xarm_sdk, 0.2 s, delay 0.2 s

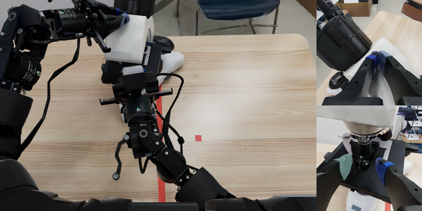R 388 72 223, 97 16 -18, 16 -99 0, 33. L 437 78 350, 45 -82 -36, -87 -48 0, 0. Camera -1 13 801, 45 -1 -89, -1 -100 0
right.set_servo_cartesian([387.5, 71.8, 222.6, -179.3, -79.8, 8.6])
right.set_gripper_position(282)
left.set_servo_cartesian([437.0, 77.7, 350.1, 179.6, -69.2, -60.6])
left.set_gripper_position(0)

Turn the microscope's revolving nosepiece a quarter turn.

right.set_servo_cartesian([415.4, 77.4, 215.1, -176.6, -80.8, 4.9])
right.set_gripper_position(278)
left.set_servo_cartesian([436.9, 82.8, 337.6, 179.7, -66.6, -60.2])
